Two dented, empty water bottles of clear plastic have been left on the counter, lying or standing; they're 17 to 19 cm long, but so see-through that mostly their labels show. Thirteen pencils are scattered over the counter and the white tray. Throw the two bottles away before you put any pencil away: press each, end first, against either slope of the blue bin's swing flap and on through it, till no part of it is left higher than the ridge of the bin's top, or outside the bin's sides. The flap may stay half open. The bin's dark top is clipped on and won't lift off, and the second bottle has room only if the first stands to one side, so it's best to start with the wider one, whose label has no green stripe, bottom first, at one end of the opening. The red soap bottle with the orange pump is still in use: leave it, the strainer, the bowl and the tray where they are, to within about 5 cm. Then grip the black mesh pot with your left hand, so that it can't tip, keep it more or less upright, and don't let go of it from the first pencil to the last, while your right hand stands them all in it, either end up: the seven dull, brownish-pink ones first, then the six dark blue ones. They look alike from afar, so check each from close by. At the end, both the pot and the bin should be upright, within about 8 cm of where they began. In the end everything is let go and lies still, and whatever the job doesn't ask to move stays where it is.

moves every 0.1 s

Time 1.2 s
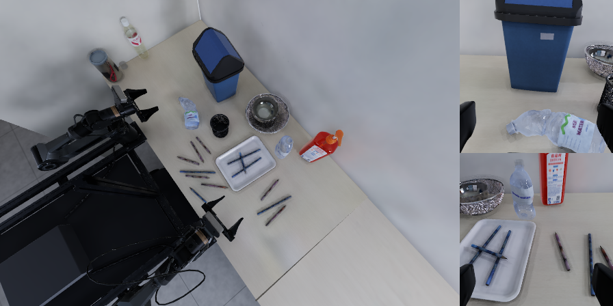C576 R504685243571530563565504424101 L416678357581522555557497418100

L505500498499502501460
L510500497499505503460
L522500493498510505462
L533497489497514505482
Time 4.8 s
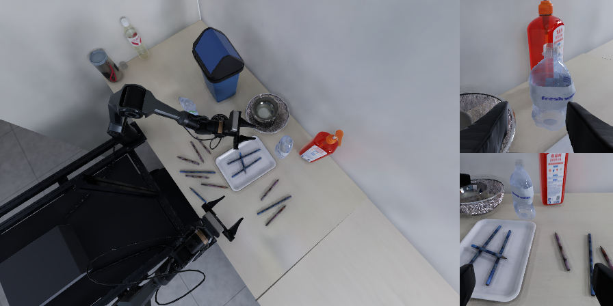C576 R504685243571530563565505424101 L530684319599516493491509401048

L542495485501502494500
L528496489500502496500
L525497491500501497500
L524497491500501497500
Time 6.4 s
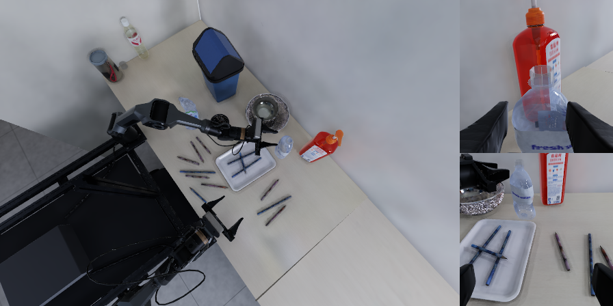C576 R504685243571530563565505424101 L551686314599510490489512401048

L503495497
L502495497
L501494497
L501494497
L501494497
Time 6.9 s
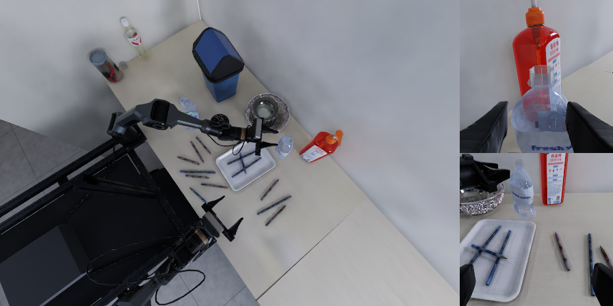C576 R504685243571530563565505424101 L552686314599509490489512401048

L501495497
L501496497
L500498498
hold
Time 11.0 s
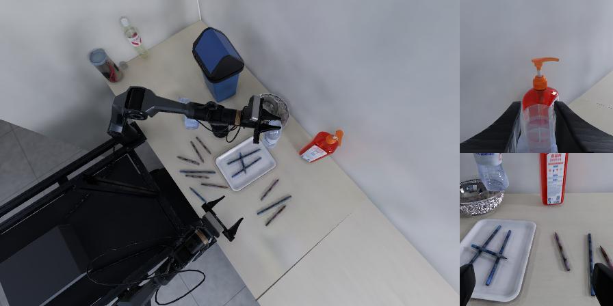C576 R504685243571530563565505424101 L544649316599506488488511401027

L468467515499499495490
L467468516499499495490
L467469517499499495490
L466470517499499495490
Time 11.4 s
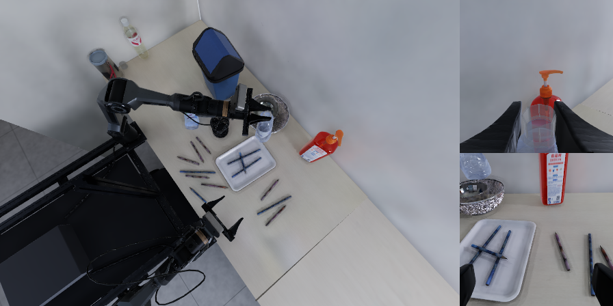C576 R504685243571530563565505424101 L534640321599502489489509401027

L466470518499499495490
L466472518500499495490
L466472518500499495490
L466474519500499494490
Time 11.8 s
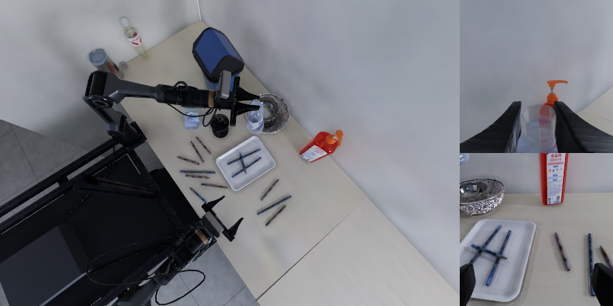C576 R504685243571530563565505424101 L523632326600498491491509401027

L465475519499499494490
L465476520499498494490
L465477520500498494490
L465478521500497494490
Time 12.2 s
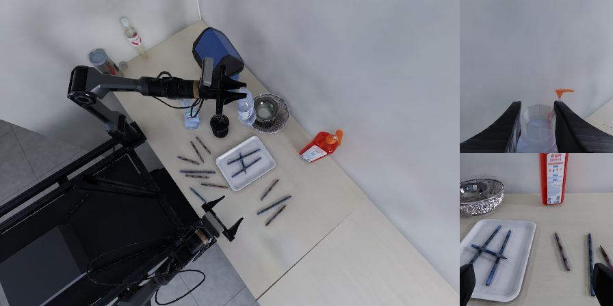C576 R504685243571530563565505424101 L512624333599492493494509401027

L465479522500497494490
L465480522500497494490
L465480522500497494490
L465481523501496494490
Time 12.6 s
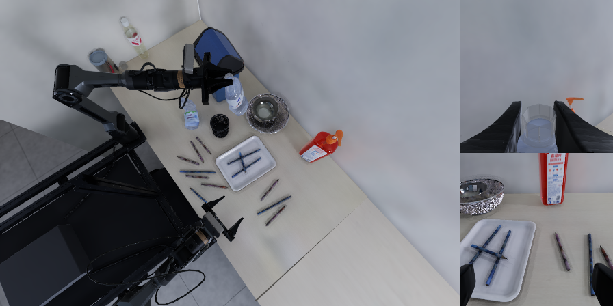C576 R504685243571530563565505424101 L501618340599487497498509400027

L465482523501496494490
L466484524501495495490
L466485524501495495490
L467486525501494495490
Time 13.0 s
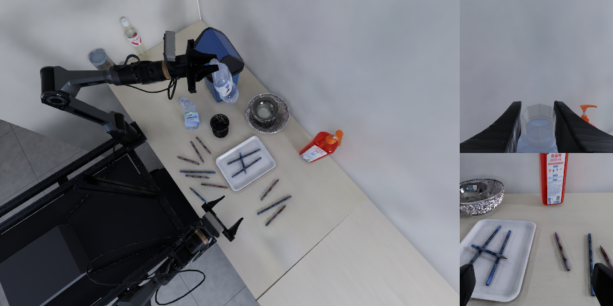C576 R504685243571530563565505424101 L490613349598482503505510401027

L467486525502493495490
L467487526502493495490
L467489527502493495490
L468490528502492496490
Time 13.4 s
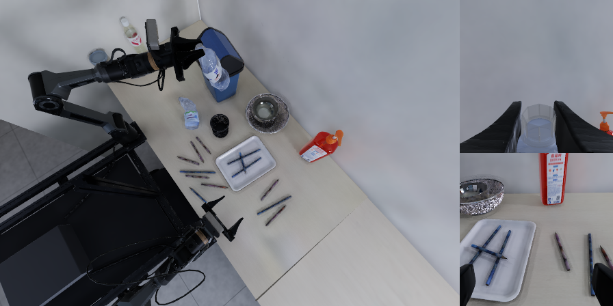C576 R504685243571530563565505424101 L479609358596476512515512402027

L468491528502492496490
L469492528502491497490
L470493529502491497490
L471494530502490498490
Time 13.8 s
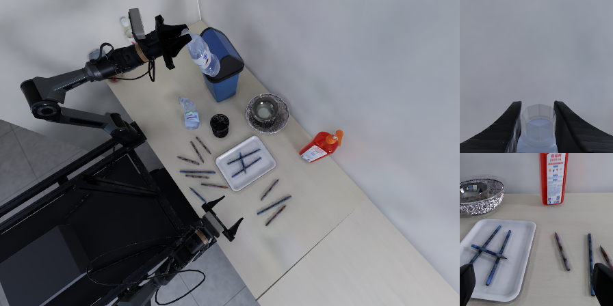C576 R504685243571530563565505424101 L469606369594473522526513404027

L471496531502490498490
L473498531502490499490
L475499531501490500490
L483499521501494500490
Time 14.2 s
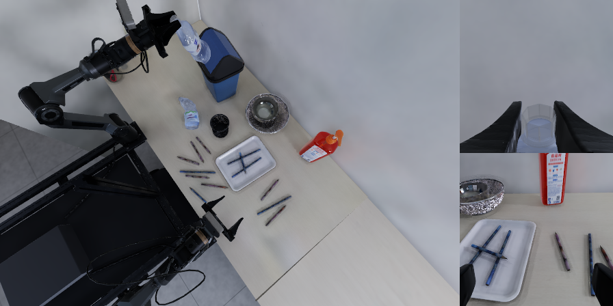C576 R504685243571530563565505424101 L461605380590472532537515408027

L485501519500495500490
L487501518500495500490
L489501517500495500490
L491503516500496500490
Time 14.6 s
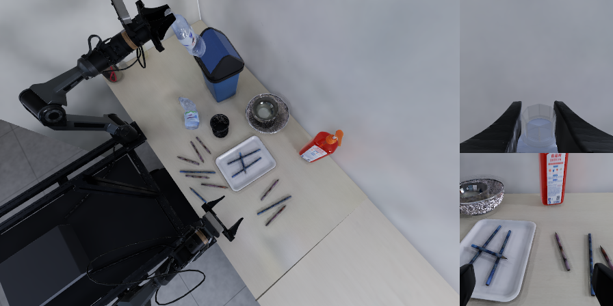C576 R504685243571530563565505424101 L457605385588472537543515411027

L493504514499497500490
L495505513
L497505511499498501490
L499505510
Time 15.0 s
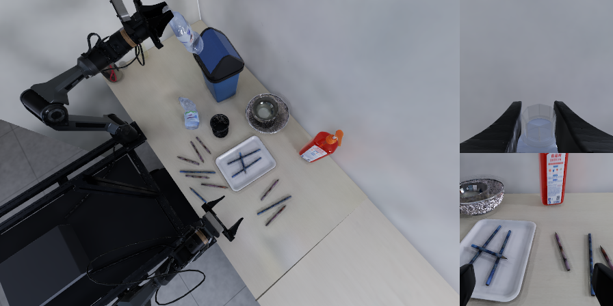C576 R504685243571530563565505424101 L455605389587472540545515412027

L500505510499499501490
L499505511
L499504508499499501490
L500502506
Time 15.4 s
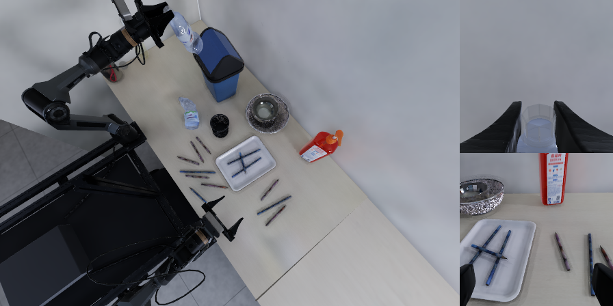C576 R504685243571530563565505424101 L455607391587474541545514412027

L500501506
L500501506
L500500505
L500498503
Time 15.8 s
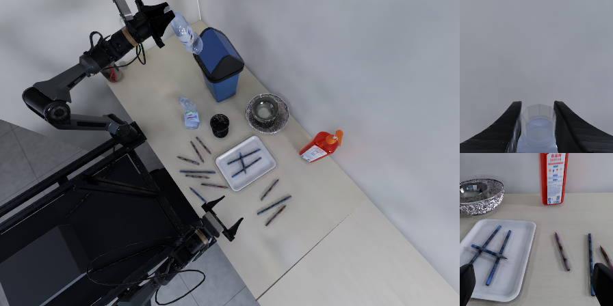C576 R504685243571530563565505424101 L455608392587475541546514412027

L500498502
L500498502
L500498502
L499498502
L499498501
hold
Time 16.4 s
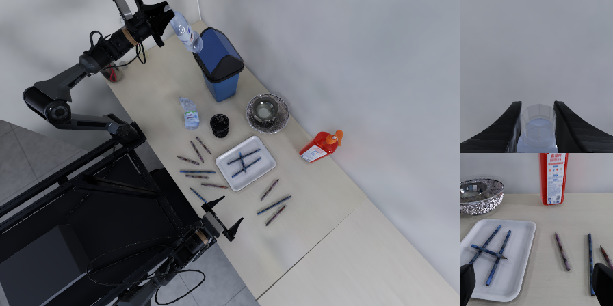C576 R504685243571530563565505424101 L455608393587474541546514412027

hold
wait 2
L503502502
L505505503
L510510506499500500490
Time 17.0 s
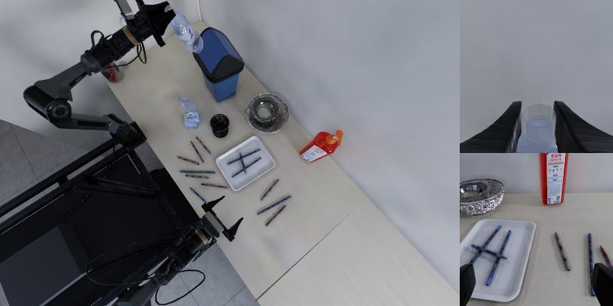C576 R504685243571530563565505424101 L455609394587475542546514412027

L513513508
L516516509
L517518509
L517520508
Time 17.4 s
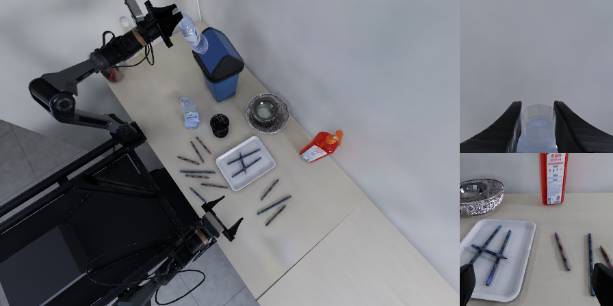C576 R504685243571530563565505424101 L460614397587475542546514412027

L517522508500501500490
L515528507
L514533506
L513536505
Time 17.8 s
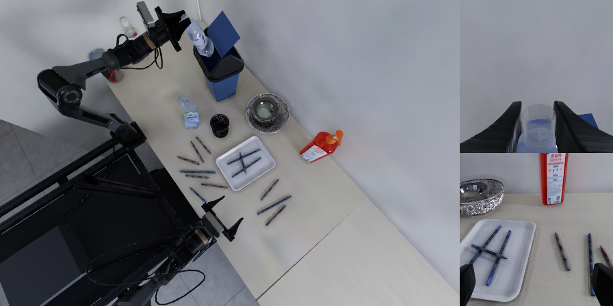C576 R504685243571530563565505424101 L465622400588475541545514412027

L513538505
L513537504
L512536504
L512536504499501500490
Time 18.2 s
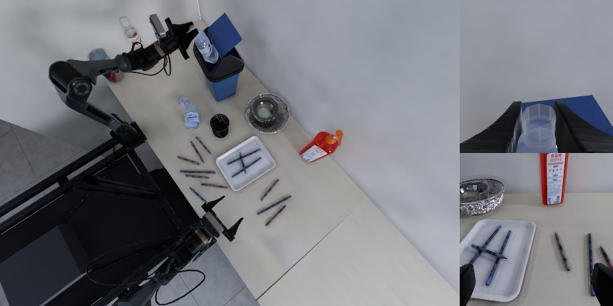C576 R504685243571530563565505424101 L469634403588475541545514412027

L512536504498501501490
L512535503498500502490
L511534503498500503490
L509533504497500504490
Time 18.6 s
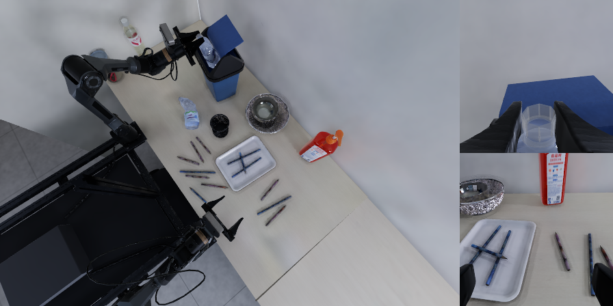C576 R504685243571530563565505424101 L473645405589479541544513411027

L507531505497500505490
L505530504497500506490
L505529504497500506490
L504524502497500505490
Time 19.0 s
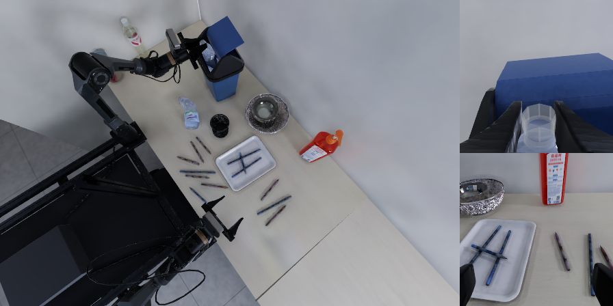C576 R504685243571530563565505424101 L475654407589485542544512411027

L504519500498501505490
L502512498499501504525
L502507497500501503526
L501505497500500502521
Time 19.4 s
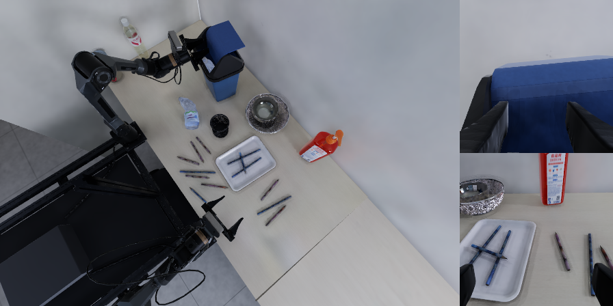C576 R504685243571530563565505424101 L475656408590487542543512411050

L501505497
L501505497
L501505498
L500505498
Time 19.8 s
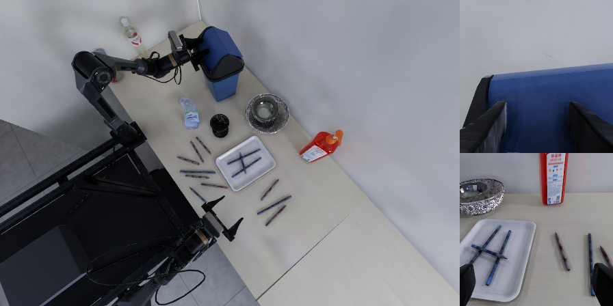C576 R504685243571530563565505424101 L475657408590487542543513411051

L494504497496498502500
L489503495493497503500
L479502491487493504500
L472501488483490504500
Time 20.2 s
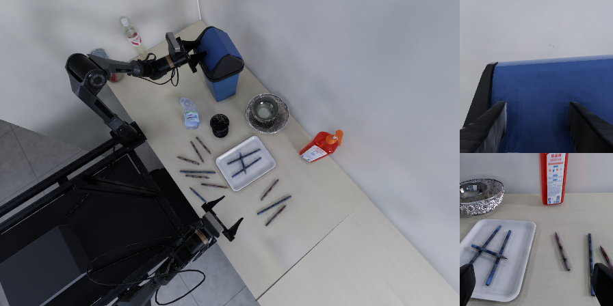C576 R504685243571530563565505424101 L471658406588495547547508412051

L469507487479489504500
L468514488477488504500
L470519489476488504500
L471522490475488504500
